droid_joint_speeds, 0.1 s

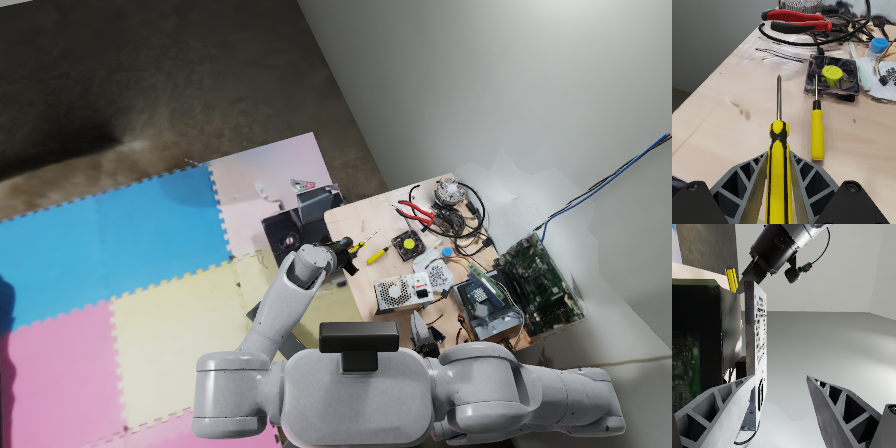R joints -101 -26 3 -108 -20 44 -85, 185 -181 177, 97 23 0, 0 0 100, 39. L joints 88 -79 -62 -92 9 40 -29, 407 -37 68, 45 -54 -71, -77 -64 1, 17. Camera -20 43 1268, 40 -2 -92, -2 -100 2

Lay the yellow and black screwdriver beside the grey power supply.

[0.00, 0.00, 0.00, 0.00, 0.00, 0.00, 0.00, 0.52, -0.25, 0.26, 0.25, 0.10, -0.04, -0.29, -0.49, 1.00]
